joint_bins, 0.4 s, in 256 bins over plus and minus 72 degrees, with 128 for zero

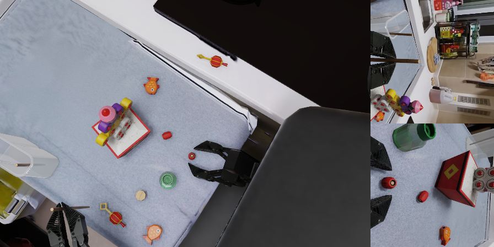R joints 35 -23 37 -102 -9 -3 -28, 219 -81 15, 80 18 -57, 22 -98 1, 42. L joints 41 27 8 -128 20 1 -24, 369 177 259, 81 -56 -18, -57 -82 -1, 5. Camera 176 27 926, 12 -19 -97, -84 -55 0

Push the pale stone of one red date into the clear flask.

128 128 128 128 128 128 128 0 128 128 128 128 128 128 128 0
